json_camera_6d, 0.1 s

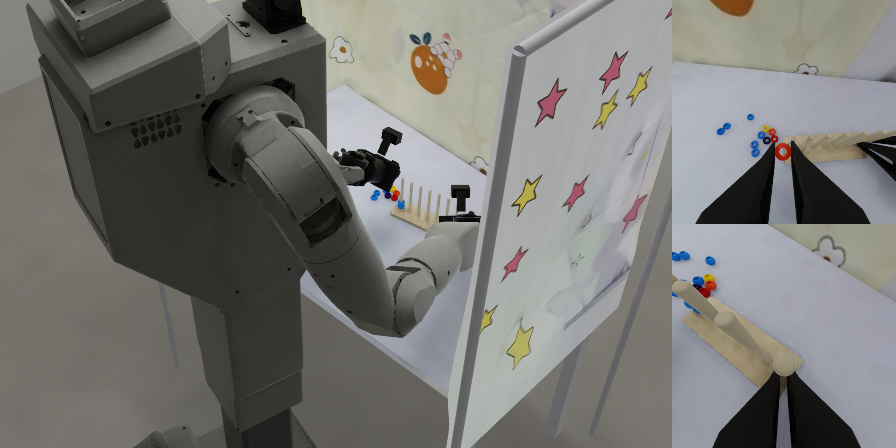R 289 10 2215, -1 -3 100, 100 0 1, 7. L 139 -124 2203, 50 0 86, 78 44 -45, 18. Base. Camera 1563, 0 -72 -69
{"right": {"position": [0.289, 0.010, 2.215], "rotation": [-0.004, -1.000, -0.031, 1.000, -0.004, 0.013], "gripper": 0.007}, "left": {"position": [0.139, -0.124, 2.203], "rotation": [0.380, -0.897, -0.226, 0.776, 0.442, -0.451], "gripper": 0.018}, "base": [0.000, 0.000, 0.000]}

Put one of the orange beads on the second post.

{"right": {"position": [0.287, 0.012, 2.216], "rotation": [-0.001, -1.000, -0.021, 1.000, -0.001, 0.017], "gripper": 0.003}, "left": {"position": [0.145, -0.114, 2.191], "rotation": [0.374, -0.902, -0.214, 0.781, 0.431, -0.452], "gripper": 0.015}, "base": [0.000, 0.000, 0.000]}
